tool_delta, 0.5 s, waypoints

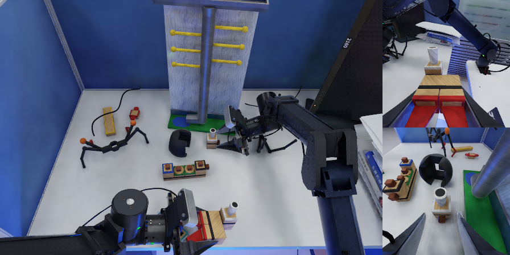R 101 668 522, -87 49 -1, -1 1 100, 57. L 45 572 202, 96 25 13, 17 -13 -98, 63. Camera 703, 1 76 65, 100 -1 0

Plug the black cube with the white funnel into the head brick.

R503501528499500499500 L500500500500500500459
